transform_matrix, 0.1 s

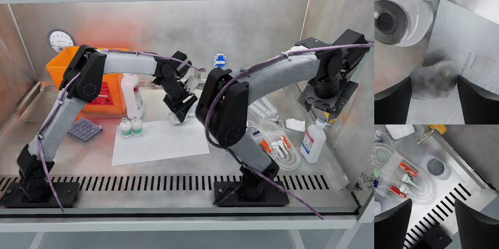R 129 -502 219, 46 -46 -76, -71 -71 0, 58. L 348 -93 41, 20 -38 -90, -88 -48 0, 59. Camera -472 -128 681, 76 0 -64, 0 -100 -1
right matrix: 0.536 -0.705 0.464 0.129 -0.537 -0.709 -0.457 -0.502 0.651 -0.004 -0.759 0.219; gripper: 0.058
left matrix: 0.433 -0.878 0.203 0.348 -0.791 -0.478 -0.381 -0.093 0.432 0.005 -0.902 0.041; gripper: 0.059

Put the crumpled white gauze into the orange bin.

right matrix: 0.536 -0.704 0.465 0.129 -0.537 -0.710 -0.456 -0.502 0.652 -0.005 -0.759 0.219
left matrix: 0.394 -0.877 0.276 0.348 -0.748 -0.481 -0.457 -0.094 0.534 -0.026 -0.845 0.103; gripper: 0.052
